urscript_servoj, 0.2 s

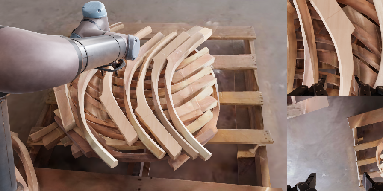R joints 45 -127 110 -94 -71 -42, 372 -362 642, 47 0 -88, -2 100 -2, 87. L joints 94 -59 96 -127 -90 -14, 616 488 252, 0 0 -100, -34 94 0, 53. Camera 6 13 1077, 53 28 -80, 39 -92 -7
servoj([0.7936, -2.2098, 1.9203, -1.6373, -1.2412, -0.7331]) # right
rq_move(1) # right
servoj([1.6467, -1.0344, 1.6827, -2.2102, -1.5711, -0.2524]) # left
rq_move(101) # left

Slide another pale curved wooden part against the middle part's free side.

servoj([1.6693, -1.0432, 1.7006, -2.2191, -1.5710, -0.2362]) # left
rq_move(103) # left
